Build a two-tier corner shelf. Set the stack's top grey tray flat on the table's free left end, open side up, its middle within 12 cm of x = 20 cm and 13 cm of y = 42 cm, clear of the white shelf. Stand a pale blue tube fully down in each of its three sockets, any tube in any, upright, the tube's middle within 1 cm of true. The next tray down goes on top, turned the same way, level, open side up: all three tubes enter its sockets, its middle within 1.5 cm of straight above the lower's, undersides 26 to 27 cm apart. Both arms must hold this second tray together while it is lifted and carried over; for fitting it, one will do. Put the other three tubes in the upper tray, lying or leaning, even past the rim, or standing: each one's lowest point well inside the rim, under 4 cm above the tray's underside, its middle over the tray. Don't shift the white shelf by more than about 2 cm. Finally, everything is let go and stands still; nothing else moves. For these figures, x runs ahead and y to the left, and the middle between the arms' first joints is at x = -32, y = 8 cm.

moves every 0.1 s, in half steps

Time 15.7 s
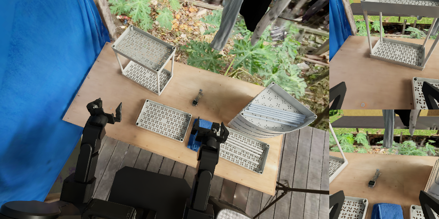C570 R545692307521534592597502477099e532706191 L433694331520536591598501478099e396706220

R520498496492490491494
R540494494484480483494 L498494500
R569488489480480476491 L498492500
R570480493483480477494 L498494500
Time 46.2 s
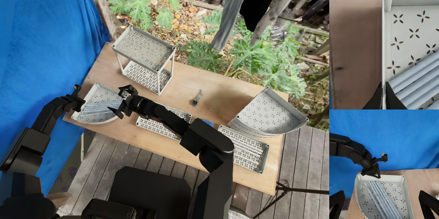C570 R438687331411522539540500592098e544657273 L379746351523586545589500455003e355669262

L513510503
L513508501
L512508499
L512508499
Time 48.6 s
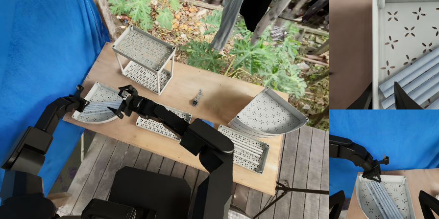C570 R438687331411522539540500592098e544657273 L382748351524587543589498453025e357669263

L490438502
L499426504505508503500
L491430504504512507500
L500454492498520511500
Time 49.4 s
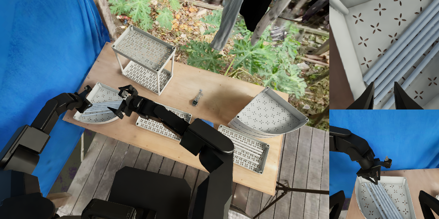C570 R438687331411522539540500592098e544657273 L391739344523594527572502431025e354665264

L510474490498528517500
L511476485495530515500
L514476489495530515500
L512476491496528517500
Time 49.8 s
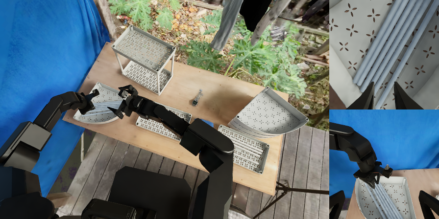C570 R438687331411522539540500592098e544657273 L396738340517597516555504416025e356663268

L520478488495528515500
L525482484495532515500
L533486485493536514500
L534498488492532512500
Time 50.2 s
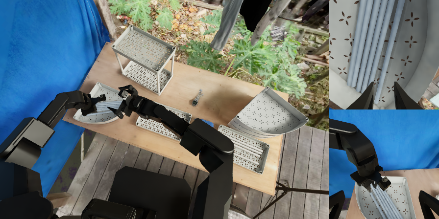C570 R438687331411522539540500592098e544657273 L401737335509599506533503406025e358662272

L528512496494528511500
L510522498496520509500
L495524503497508507500
L487520505497504505500
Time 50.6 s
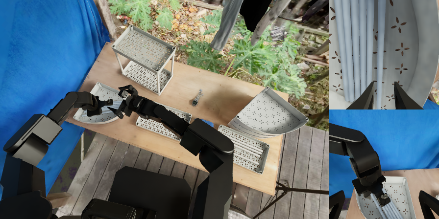C570 R438687331411522539540500592098e544657273 L404742334503600502519501402025e363663277

L489514506499504504500
L493510508499502504500
L495508505498504502500
L493508508
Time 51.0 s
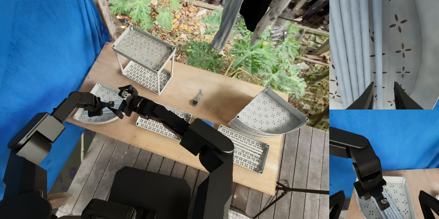C570 R438687331411522539540500592098e544657273 L404746334501600500515500401025e366663279

L491506508500502502500
L491506506
L493500506
L493494506
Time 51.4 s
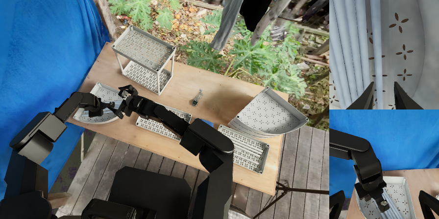C570 R438687331411522539540500592098e544657273 L404748334500600499514499401025e367663280

L493492508
L493492508
L493492508
L493492508
L493492508
L493494506
L492496502
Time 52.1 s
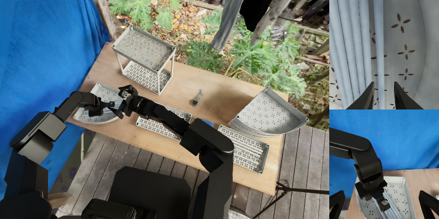C570 R438687331411522539540500592098e544657273 L404747334500600500514500401025e367663280

L492498502
hold
L496498501
L494498501
L496498501
L496498501
L496498501
L496498501
L496498501
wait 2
L500508500
L502514500
L502518498
L503514497
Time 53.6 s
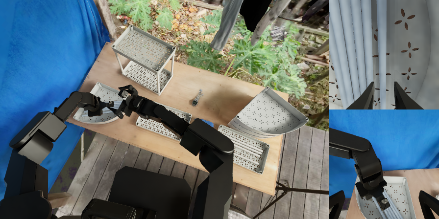C570 R438687331411522539540500592098e544657273 L402748335500600500515500401025e367663280

L511518496
L518520496
L517522494
L515520495
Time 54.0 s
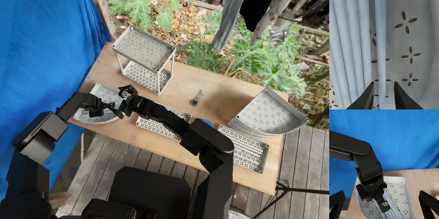C570 R438687331411522539540500592098e544657273 L403751335500600501514500401025e369664280

L511514496
L509508496
L509506496
L509506496
L509506496
L509506496
L509506496
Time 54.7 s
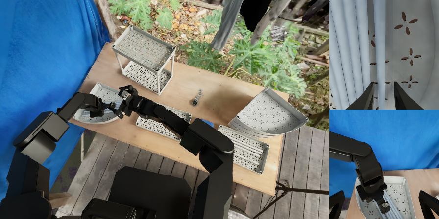C570 R438687331411522539540500592098e544657273 L404751335500600500515500401025e369664280

L510506498
L505504497
hold
hold
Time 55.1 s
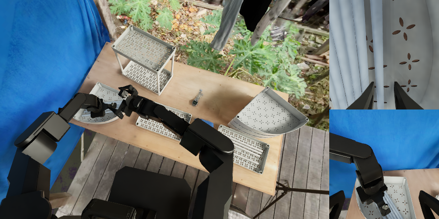C570 R438687331411522539540500592098e544657273 L405752334500600500514500401025e370665281

hold
L500502500498498500474
L500502500498498500474
L502502500500498500489
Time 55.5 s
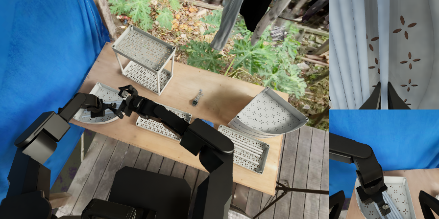C570 R438687331411522539540500592098e544657273 L404752334500600500515500401008e370665281

L502500500500500500493
L504500499500500498493
L504500499500500498493
L502500500
L500496500500498500493
L498494498500496500493
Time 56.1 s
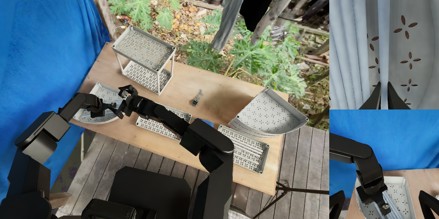C570 R438687331411522539540500592098e544657273 L404752334500600500515500401008e370665281

L494484501500490498493
L486476503500486500493
L494464511502480500493
L498456519502476498493
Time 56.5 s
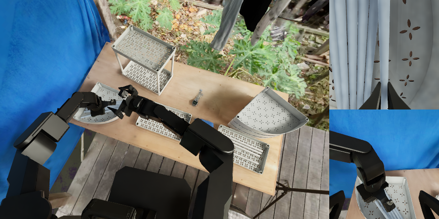C570 R438687331411522539540500592098e544657273 L405749335499600498525498403008e369665280

L507442521503480497493
L512430520504484499493
L509430521512490491493
L501436522519490486493
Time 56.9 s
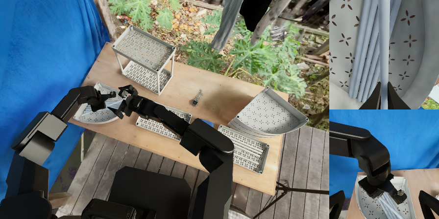C570 R438687331411522539540500592098e544657273 L409736339503600502538501408008e366664278

L484446520523486485493
L480456523527484482493
L482458522526484480493
L481456525526484480493
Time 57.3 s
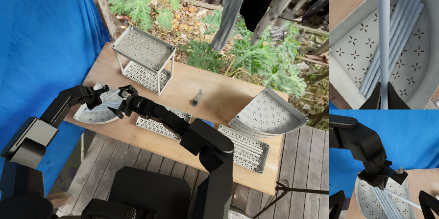C570 R438687331411522539540500592098e544657273 L408728345516596521550510414008e359664272

L479456525527484482493
L478458523527484482493
L480460523527484482493
L480462523527484484493
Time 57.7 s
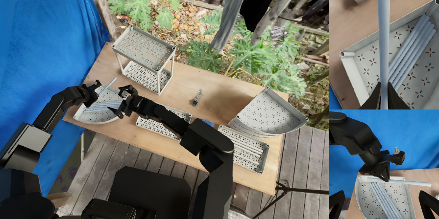C570 R438687331411522539540500592098e544657273 L406722351526587541563518424008e355665265

L481462525527484482493
L481464525527484482493
L475466528527482482493
L479468527527482482493
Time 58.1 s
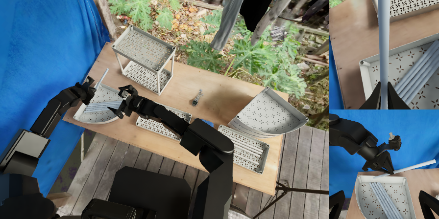C570 R438687331411522539540500592098e544657273 L403716357531573561575521437008e353668260

L482470529527482482493
L489472527526484480493
L496478529526484478493
L498482529526484476493
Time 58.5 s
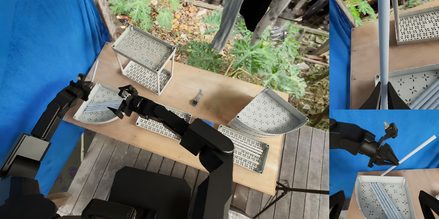C570 R438687331411522539540500592098e544657273 L401709364532554578584521451008e354671257

L492486530524482478493
L484494530522480481493
L484496532524480478493
L486496532522482479493
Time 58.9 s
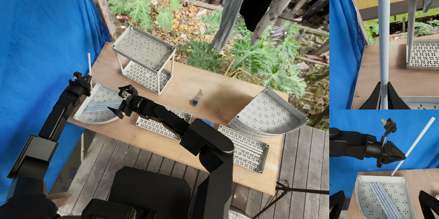C570 R438687331411522539540500592098e544657273 L400705371528532590593516466008e360677256

L484498530522482479493
L481492535524480478493
L487498523512486487493
L491496524512488487493
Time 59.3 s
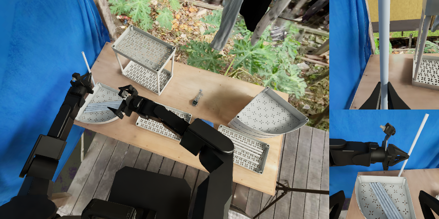C570 R438687331411522539540500592098e544657273 L399705376522516596597508477008e366682257

L484486528521486485493
L487494525515486486493
L493510514506492490493
L491510508505494495493
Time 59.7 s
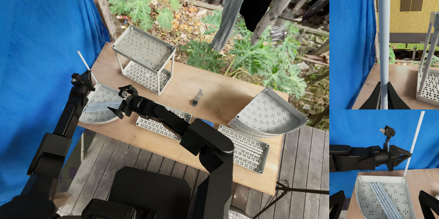C570 R438687331411522539540500592098e544657273 L398705379516506599599503484008e370684259

L488510509505494495493
L493508508505496495493
L494510510505494495493
L495508507505494495493
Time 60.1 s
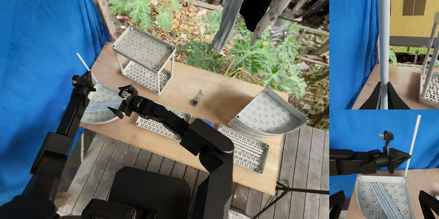C570 R438687331411522539540500592098e544657273 L397708379514502599599501486008e372685259

L497504505
L497498505
L493492506
L493492506
L493490506
L493490506
